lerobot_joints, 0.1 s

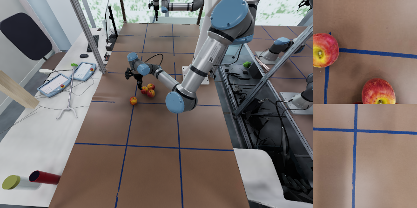R joints 90 -97 97 -91 131 -2, 430 -844 209, -3 -5 -100, 3 -100 5, 88. L joints -49 -121 -91 -88 -128 -54, 533 288 120, -12 -1 -99, 8 -100 0, 87. Camera 370 1104 1006, 2 -57 -82, -100 -3 0
{"right_j1.pos": 90.0, "right_j2.pos": -97.4, "right_j3.pos": 97.4, "right_j4.pos": -90.9, "right_j5.pos": 131.1, "right_j6.pos": -2.4, "right_grip.pos": 100, "left_j1.pos": -49.3, "left_j2.pos": -120.9, "left_j3.pos": -90.6, "left_j4.pos": -88.3, "left_j5.pos": -128.3, "left_j6.pos": -54.1, "left_grip.pos": 100}

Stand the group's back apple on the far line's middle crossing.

{"right_j1.pos": 90.0, "right_j2.pos": -97.4, "right_j3.pos": 97.4, "right_j4.pos": -90.9, "right_j5.pos": 131.1, "right_j6.pos": -2.4, "right_grip.pos": 100, "left_j1.pos": -46.9, "left_j2.pos": -121.4, "left_j3.pos": -92.4, "left_j4.pos": -87.4, "left_j5.pos": -126.3, "left_j6.pos": -50.9, "left_grip.pos": 100}
